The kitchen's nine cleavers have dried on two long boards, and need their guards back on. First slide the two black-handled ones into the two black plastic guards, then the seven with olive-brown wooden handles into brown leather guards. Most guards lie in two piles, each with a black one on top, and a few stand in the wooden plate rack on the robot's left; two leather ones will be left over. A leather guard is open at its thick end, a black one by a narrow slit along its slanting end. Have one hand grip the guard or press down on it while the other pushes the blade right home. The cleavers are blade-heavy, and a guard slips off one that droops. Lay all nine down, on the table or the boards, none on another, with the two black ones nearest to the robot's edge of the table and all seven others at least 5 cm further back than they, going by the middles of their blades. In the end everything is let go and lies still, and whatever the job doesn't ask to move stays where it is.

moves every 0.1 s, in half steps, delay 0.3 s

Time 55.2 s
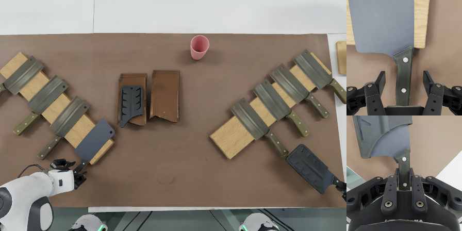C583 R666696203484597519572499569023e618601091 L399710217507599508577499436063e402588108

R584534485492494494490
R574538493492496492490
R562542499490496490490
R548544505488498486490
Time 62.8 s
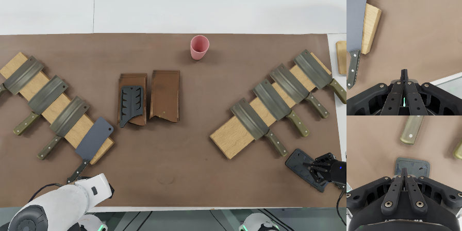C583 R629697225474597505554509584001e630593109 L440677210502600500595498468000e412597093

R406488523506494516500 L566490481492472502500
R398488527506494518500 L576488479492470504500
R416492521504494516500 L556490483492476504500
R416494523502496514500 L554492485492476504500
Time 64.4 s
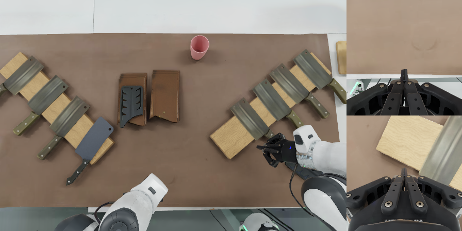C583 R579694243457590506540513591001e635588133 L476678203501600491600500502000e419592105

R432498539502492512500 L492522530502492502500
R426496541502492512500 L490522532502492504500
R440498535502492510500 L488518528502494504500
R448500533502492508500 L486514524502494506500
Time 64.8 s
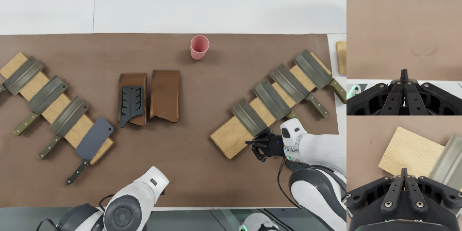C583 R570693247454589505537515592001e633586140 L476681206501599490600499503000e420591109

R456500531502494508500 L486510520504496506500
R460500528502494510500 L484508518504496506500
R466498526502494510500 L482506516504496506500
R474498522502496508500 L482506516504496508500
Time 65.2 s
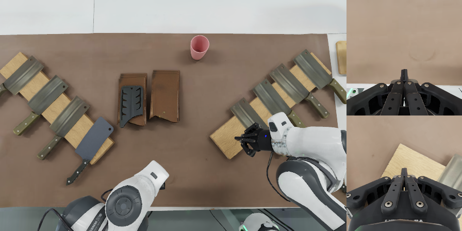C583 R560693251452587503534516593001e629585147 L477684209503599489600498504000e421590112

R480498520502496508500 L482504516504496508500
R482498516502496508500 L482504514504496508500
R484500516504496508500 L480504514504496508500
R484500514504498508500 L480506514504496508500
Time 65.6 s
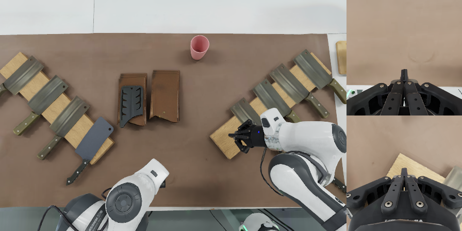C583 R554692253450586502532516593001e626584152 L477684210503599489600497504000e421589114

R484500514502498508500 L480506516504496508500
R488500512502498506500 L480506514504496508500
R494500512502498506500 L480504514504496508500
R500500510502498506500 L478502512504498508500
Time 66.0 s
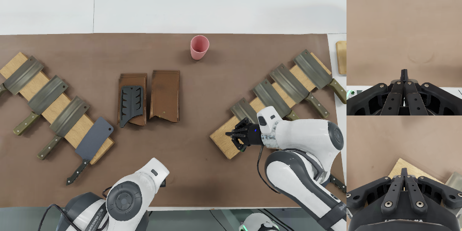C583 R552692254449586502531516594001e625584154 L478685210503599489600497504000e421589114

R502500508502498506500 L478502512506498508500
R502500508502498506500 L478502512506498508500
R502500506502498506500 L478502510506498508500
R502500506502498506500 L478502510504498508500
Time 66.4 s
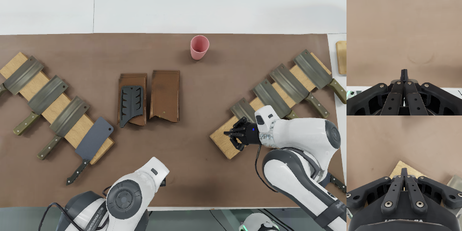C583 R551692255449586502531516594001e624584154 L478685211503599489600497505000e421589115

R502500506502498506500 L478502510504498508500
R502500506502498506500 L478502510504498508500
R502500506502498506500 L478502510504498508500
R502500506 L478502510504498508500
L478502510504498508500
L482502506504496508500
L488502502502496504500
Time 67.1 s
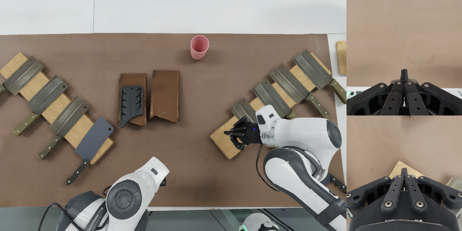C583 R551692255447585502530516594001e624584155 L477685211503599489600498504000e421589115

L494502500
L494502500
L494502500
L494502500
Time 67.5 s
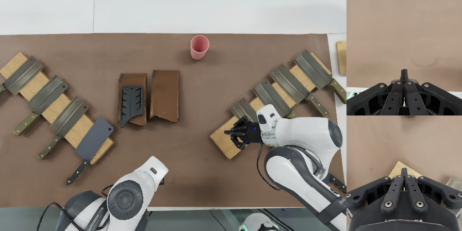C583 R551692256447585502530516594001e624584155 L476685212500600490600500505000e421589115

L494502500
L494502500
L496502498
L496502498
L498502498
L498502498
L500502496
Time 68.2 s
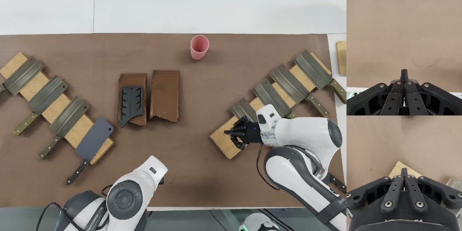C583 R551692256447585502530516594001e623584156 L475685212500600491600500506000e421589115

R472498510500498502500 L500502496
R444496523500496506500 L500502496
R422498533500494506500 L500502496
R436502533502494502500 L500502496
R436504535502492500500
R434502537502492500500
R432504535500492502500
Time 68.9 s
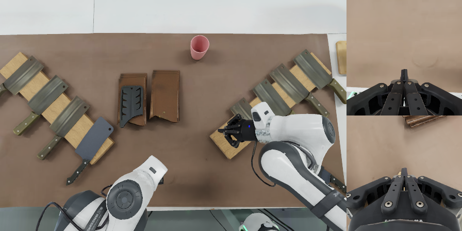C583 R541691259442581501527518595001e618584159 L475685212500600491600500506000e421589115

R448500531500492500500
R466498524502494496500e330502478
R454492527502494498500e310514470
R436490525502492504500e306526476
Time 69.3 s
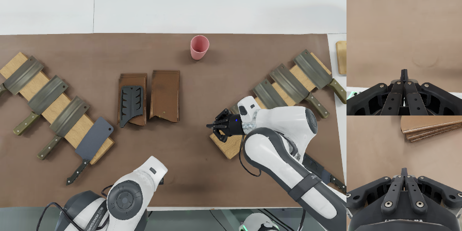C583 R531692263439579500523518595001e606583164 L475685212500600491600500506000e421589115

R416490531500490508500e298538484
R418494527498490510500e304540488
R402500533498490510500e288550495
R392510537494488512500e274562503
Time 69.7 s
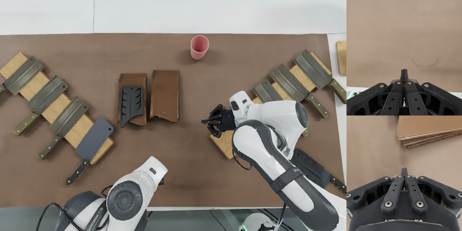C583 R526690267440580501522515596001e596583166 L475685212500600491600500506000e421589115

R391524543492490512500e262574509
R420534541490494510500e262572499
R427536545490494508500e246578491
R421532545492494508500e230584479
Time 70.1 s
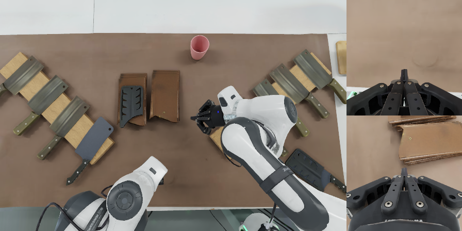C583 R513686270437578500516513598001e594585170 L475685212500600491600500506000e421589115

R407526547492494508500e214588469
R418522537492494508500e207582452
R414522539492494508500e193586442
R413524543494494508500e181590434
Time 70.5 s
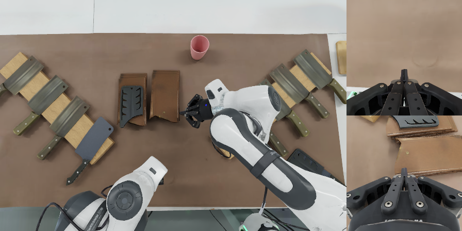C583 R503688275434575497512514598001e595590180 L475685212500600491600500506000e421589115

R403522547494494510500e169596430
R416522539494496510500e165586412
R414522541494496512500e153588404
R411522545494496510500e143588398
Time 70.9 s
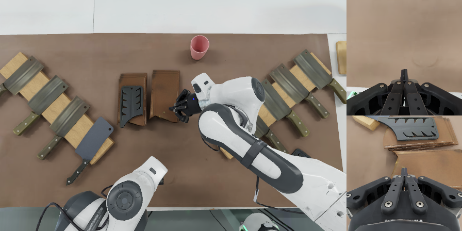C583 R492688280433574495508514599001e596596190 L475685212500600491600500506000e421589115

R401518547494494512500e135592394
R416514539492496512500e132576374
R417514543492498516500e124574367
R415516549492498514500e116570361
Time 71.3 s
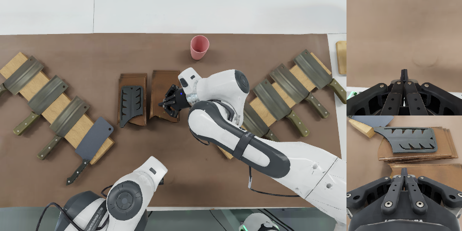C583 R482689284432573493504513599001e597605201 L475685212500600491600500506000e421589115

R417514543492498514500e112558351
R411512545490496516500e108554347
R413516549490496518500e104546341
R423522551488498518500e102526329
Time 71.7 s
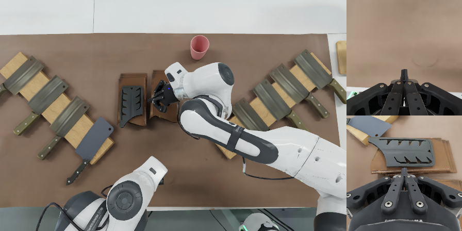C583 R470690288430571492500512599001e598619211 L475685212500600491600500506000e421589115

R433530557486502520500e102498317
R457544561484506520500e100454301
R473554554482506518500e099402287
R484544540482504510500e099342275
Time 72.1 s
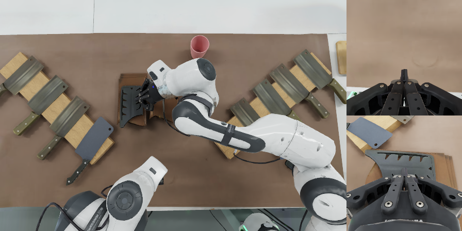C583 R458690289430570490494509599001e598641221 L475685212500600491600500506000e421589115

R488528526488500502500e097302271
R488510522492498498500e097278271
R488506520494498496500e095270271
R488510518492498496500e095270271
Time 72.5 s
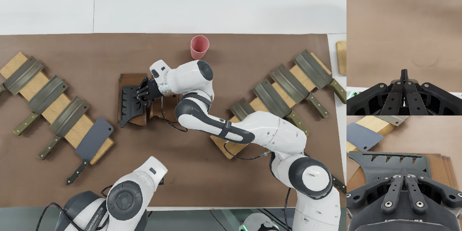C583 R456700293423563489497513599001e598659224 L475685212500600491600500506000e421589115

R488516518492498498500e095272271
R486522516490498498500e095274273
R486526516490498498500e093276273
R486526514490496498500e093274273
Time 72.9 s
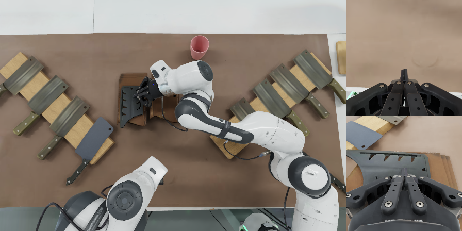C583 R457700294424564490497511599001e598661224 L475685212500600491600500506000e421589115

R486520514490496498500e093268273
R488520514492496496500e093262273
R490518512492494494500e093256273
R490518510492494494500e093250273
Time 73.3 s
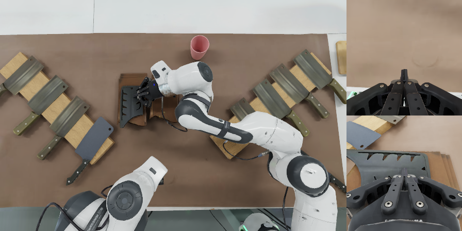C583 R456701294423563491498512599001e598663224 L475685212500600491600500506000e421589115

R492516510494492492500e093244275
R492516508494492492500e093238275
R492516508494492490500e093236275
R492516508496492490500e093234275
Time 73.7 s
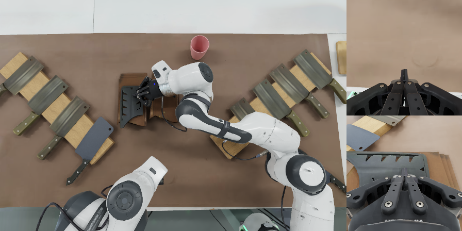C583 R456701295421561491499514599001e598665224 L475685212500600491600500506000e421589115

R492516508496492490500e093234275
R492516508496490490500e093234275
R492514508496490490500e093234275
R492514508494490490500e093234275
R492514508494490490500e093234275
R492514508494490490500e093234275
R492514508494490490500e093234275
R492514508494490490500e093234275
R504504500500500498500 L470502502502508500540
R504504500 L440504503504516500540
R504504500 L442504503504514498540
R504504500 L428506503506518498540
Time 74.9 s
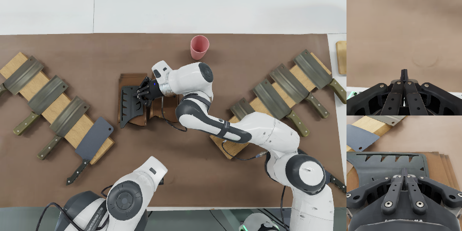C583 R456702295421561491499514599001e598665224 L474685212500600491600501505008e420589113

R504504500 L422506503508520498537
R504504500 L412508501510524498525
R504504500 L404508501510526496513
R504504500 L400508501510526496500
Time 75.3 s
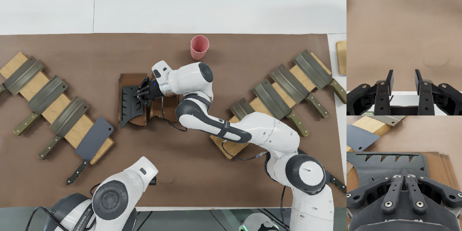C583 R456702295421561491499514599001e598665224 L463686213500600493600500496056e418590109

R504504500 L402508499510526498500
R504504500 L402510499508526498500
R504504500 L404510499508526498500
R504504500 L404510499508526498500
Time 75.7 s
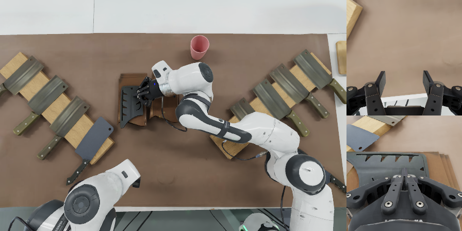C583 R456702295421561491499514599001e598665224 L450687214501600496599499485063e416592104

R504504500 L404510499508526498500
R504504500 L406510499508526498500
R504504500 L408510499508526496500
R504504500 L408510499510526496500e476514470
